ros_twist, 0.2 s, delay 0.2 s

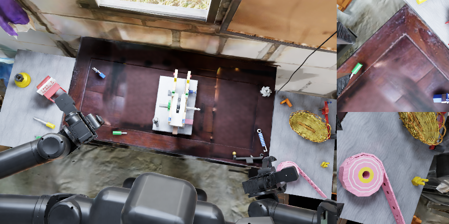R 228 -458 76, 31 -57 -76, -88 -47 -1, 94. L 271 298 217, 14 6 -99, 71 -70 6, 43. Camera 148 -8 1376, 19 3 -98, 16 -99 0

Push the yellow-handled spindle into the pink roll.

right_twist: {linear: {x: -0.002, y: -0.032, z: -0.017}, angular: {x: -0.05, y: -0.02, z: -0.15}}
right_gripper: {position: 0.094}
left_twist: {linear: {x: -0.023, y: 0.233, z: -0.120}, angular: {x: 0.03, y: -0.10, z: 0.57}}
left_gripper: {position: 0.043}
